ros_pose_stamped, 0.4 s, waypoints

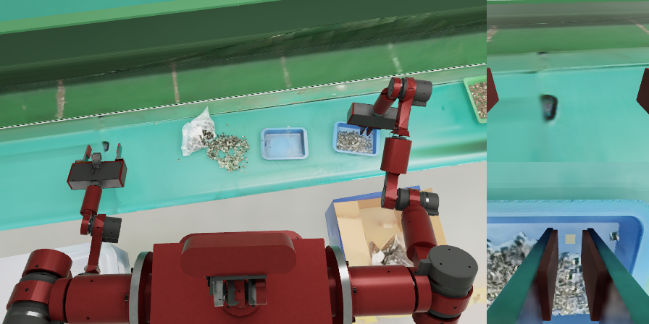R 531 -440 23, -1 0 -100, -18 -98 0, 15. L 470 434 80, 93 2 -37, 2 -100 0, 92. Camera -13 -7 1289, 33 -1 -94, -3 -100 0
right_pose: {position: {x: 0.5308, y: -0.4396, z: 0.0230}, orientation: {x: 0.996, y: -0.089, z: -0.006, w: 0.002}}
right_gripper: {position: 0.0150}
left_pose: {position: {x: 0.4695, y: 0.4336, z: 0.0801}, orientation: {x: -0.827, y: -0.008, z: -0.562, w: 0.006}}
left_gripper: {position: 0.0916}

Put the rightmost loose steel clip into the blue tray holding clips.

right_pose: {position: {x: 0.5145, y: -0.4353, z: 0.0775}, orientation: {x: 0.996, y: -0.087, z: -0.002, w: 0.001}}
right_gripper: {position: 0.0599}
left_pose: {position: {x: 0.4693, y: 0.4334, z: 0.0798}, orientation: {x: -0.827, y: -0.008, z: -0.562, w: 0.006}}
